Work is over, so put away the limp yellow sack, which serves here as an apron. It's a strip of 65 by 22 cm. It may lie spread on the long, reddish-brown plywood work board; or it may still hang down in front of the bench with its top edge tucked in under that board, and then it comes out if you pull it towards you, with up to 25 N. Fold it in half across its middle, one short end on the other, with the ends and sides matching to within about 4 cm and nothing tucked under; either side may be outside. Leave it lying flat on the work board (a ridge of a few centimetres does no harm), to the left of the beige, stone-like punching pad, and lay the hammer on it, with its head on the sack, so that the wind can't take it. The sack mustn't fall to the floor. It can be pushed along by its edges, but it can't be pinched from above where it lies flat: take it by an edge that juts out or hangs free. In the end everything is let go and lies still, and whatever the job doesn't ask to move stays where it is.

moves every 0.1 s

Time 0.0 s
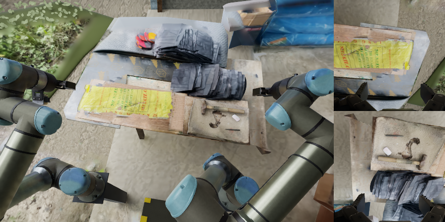C560 R609668366504588548400501506088 L386669381503588548400499507087

L489520513496502493493
L479540526492504485493
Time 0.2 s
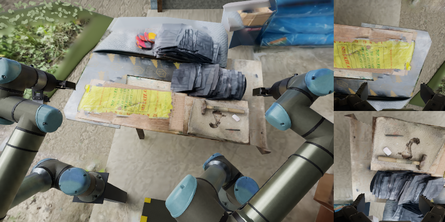C560 R609668366504588548400501506088 L386670381504588547400501508087

L469556537488506480487
L471555537488506479493
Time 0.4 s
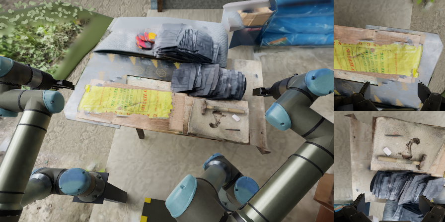C560 R609668366504588548400501506088 L379683390521590538402518512076

L470555537488506480487
L470554536489506479493
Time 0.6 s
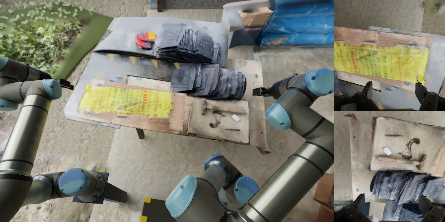C560 R609668366504588548400501506088 L373693396534589530406532513070

L470553536489506480486
L469553536489506479493
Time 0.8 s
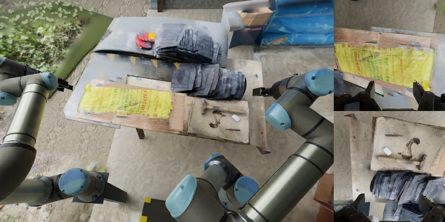C560 R609668366504588548400501506088 L368703403547586523412544514062

L470554537489505480486
L469554537489506479493
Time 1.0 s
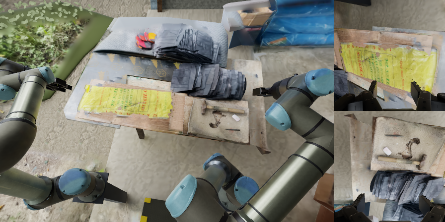C560 R609668366504588548400501506088 L362712409558580515419557514055

L470554537489506480487
L469553537489506480493
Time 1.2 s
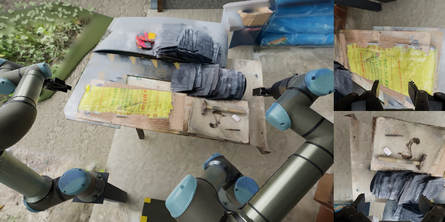C560 R609668366504588548400501506088 L357722416569572507427568512049

L470554536488506480487
L470553535488506479492
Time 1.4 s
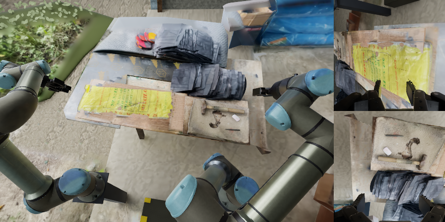C560 R609668366504588548400501506088 L351732422577563499437577509042

L477552529490505482489
L485549524493503486500
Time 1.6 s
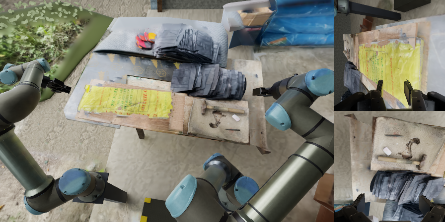C560 R609668366504588548400501506088 L347741428584554493446584506036

L499545512496502493500
L507542506498501497500
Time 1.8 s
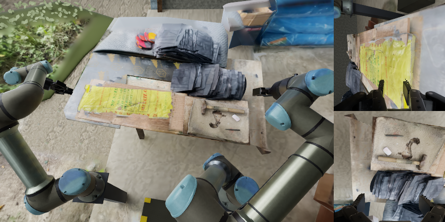C560 R609668366504588548400501506088 L347749430586550491450587505034

L514539499
L515540499
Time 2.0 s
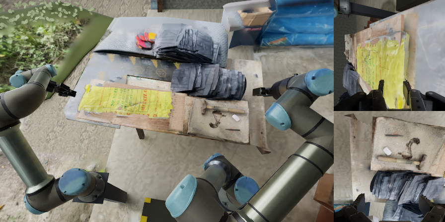C560 R609668366504588548400501506088 L350756430586550491450587505034

L510526499
L505512499
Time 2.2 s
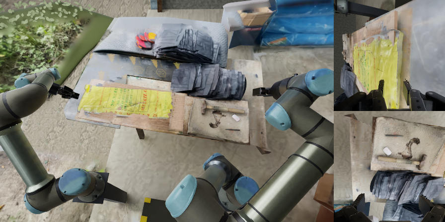C560 R609668366504588548400501506088 L351761429586550491450587505034

hold
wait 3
L503504497
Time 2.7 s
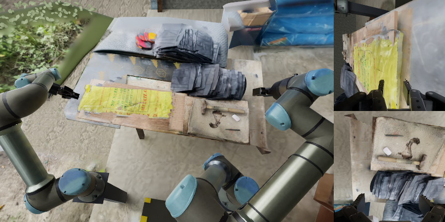C560 R609668366504588548400501506088 L351761429586550491450587505034

L506508493
L509510492
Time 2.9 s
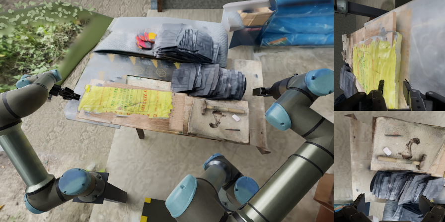C560 R609668366504588548400501506088 L353763428586550491450587504034

L509506494
L512503497
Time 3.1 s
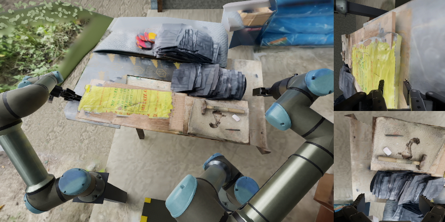C560 R609668366504588548400501506088 L355764427586550491450587504034

L514501498
L516500499
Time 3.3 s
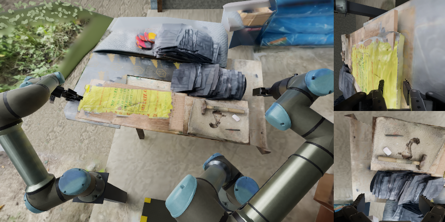C560 R609668366504588548400501506088 L357765427586550491450587504034

L516499498
L514497498
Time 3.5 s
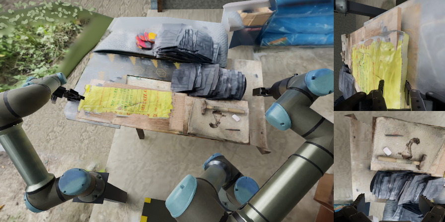C560 R609668366504588548400501506088 L360765426586550491450587504034

L512495499
L508492500501500500495
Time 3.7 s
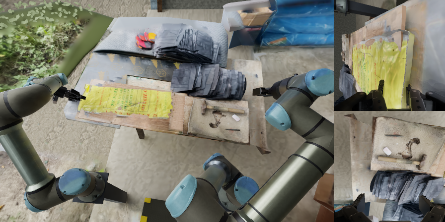C560 R609668366504588548400501506088 L362764426586550491450587505034

L505490500501500500495
L507488499500500500484
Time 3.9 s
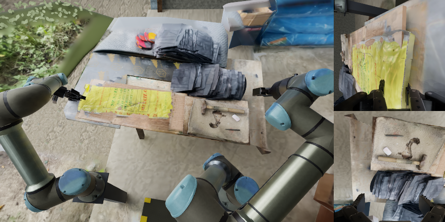C560 R609668366504588548400501506088 L362764426586550491450586505031

L509489500500500499487
L500500500
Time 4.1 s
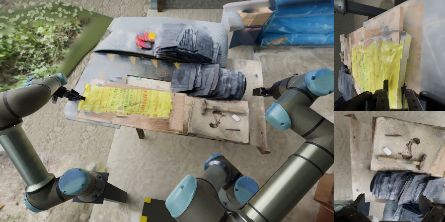C560 R609668366504588548400501506088 L361765426586551491450586506019

L500500500500500500509
L498501500500500500510
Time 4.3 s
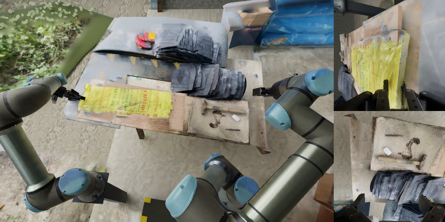C560 R609668366504588548400501506088 L361765426586551491450586506024

L498501499500500500509
L496501501
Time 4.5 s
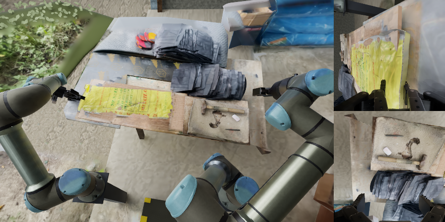C560 R609668366504588548400501506088 L360765426586551491450586506029

hold
hold
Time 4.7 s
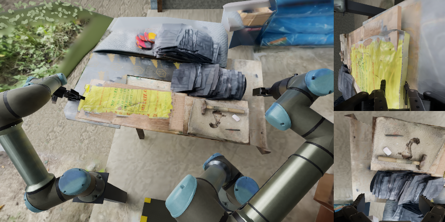C560 R609668366504588548400501506088 L360765426586551491450586506029

hold
L499496500
L499492500
L500488500500500499500
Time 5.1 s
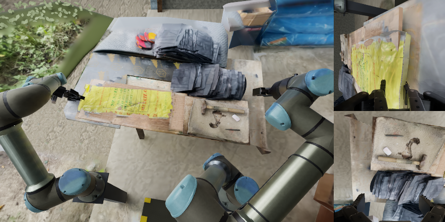C560 R609668366504588548400501506088 L360764426586551491450586505029

L500486500
L505488500500500499495
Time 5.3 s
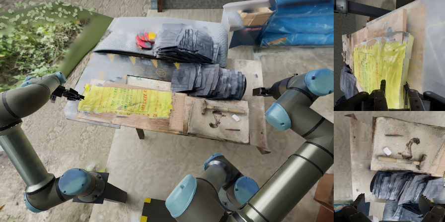C560 R609668366504588548400501506088 L360762426586550491450587505029

L510490500500500500495
L518493499500500500478
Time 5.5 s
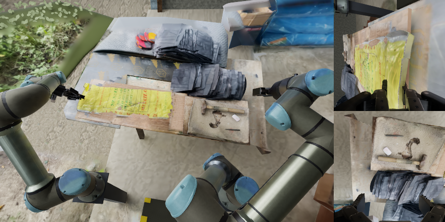C560 R609668366504588548400501506088 L362760426586550491450587505023

L522494498500500500483
L516496498500500500477
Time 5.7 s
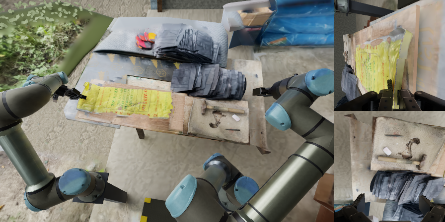C560 R609668366504588548400501506088 L366759425586550491450587505007

L508497500500500500492
L501498501500500500493
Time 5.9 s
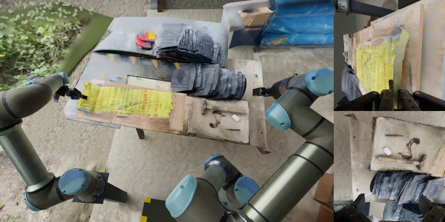C560 R609668366504588548400501506088 L367759425586550491450587505003

hold
hold
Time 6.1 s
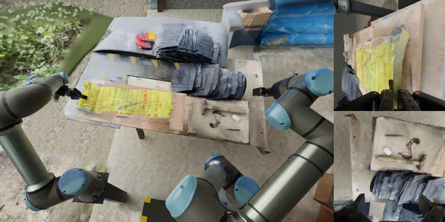C560 R609668366504588548400501506088 L367759425586550491450587505003

hold
hold
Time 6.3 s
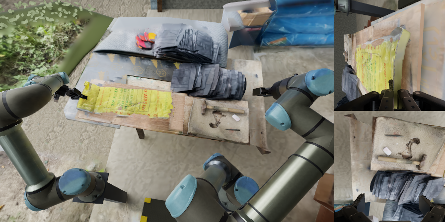C560 R609668366504588548400501506088 L367759425586550491450587505003

hold
hold
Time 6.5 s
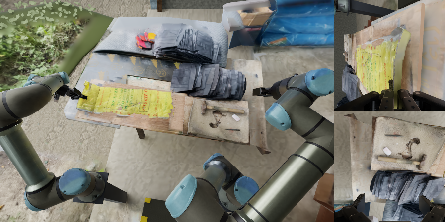C560 R609668366504588548400501506088 L367759425586550491450587505003

hold
hold
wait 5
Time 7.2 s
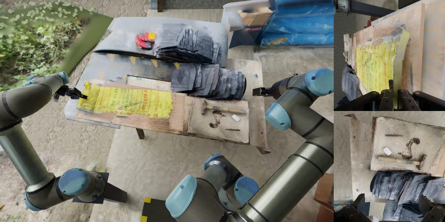C560 R609668366504588548400501506088 L367759426586550491450587505003

R499509504498511503500 L482480502
R498517507496521506500 L464459504
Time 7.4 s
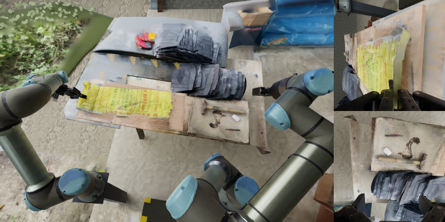C560 R609669367506588547401499513088 L364755426586550491451587505003

R496524510494529508493 L448443506
R496524510494529508493 L449443505
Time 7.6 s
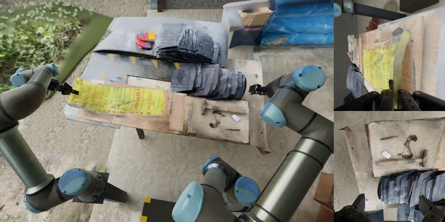C560 R608673368509590542405495531084 L354744427586550491450587505003

R496524510494529508489 L473443503501500507497
R496524510494529508495 L497444499501500513497
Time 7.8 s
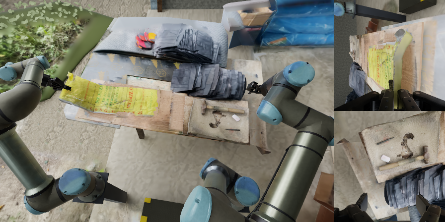C560 R608677370511592538411493544081 L349736428585551491449586506003

R496524510494529508492 L528444495502500522497
R496523510495529508500 L539444494503500526497
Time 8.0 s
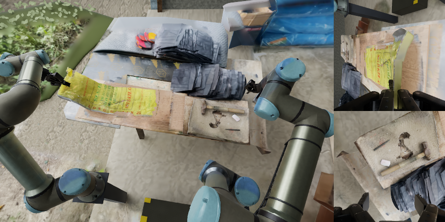C560 R607682372513594530424490564075 L355723427576565492435576507003

R497523510495529508493 L553450493504500529497
R496523510495529508500 L555455493504500530497
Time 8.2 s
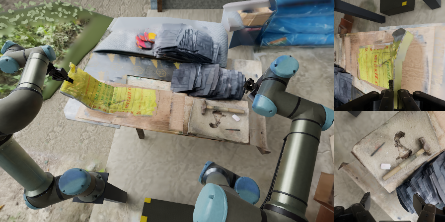C560 R606687374514596525437489577071 L364714426562578494422562509003

R496523510494529508492 L561463492503500530497
R496523510494529508500 L563466491503499530497
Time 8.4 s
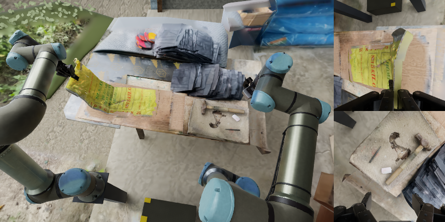C560 R606691376513597519453489588067 L376707425546589495412546509003

R496523510494529508492 L566473491503500530497
R495523510494529508500 L568478491504500530497
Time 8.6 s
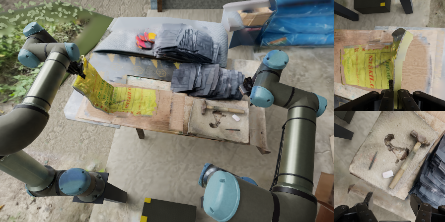C560 R605694377511598514466490594064 L385703424533594497406533510003

R495523510494529508493 L570487492504500530497
R496523510494529508500 L572492491504500530497
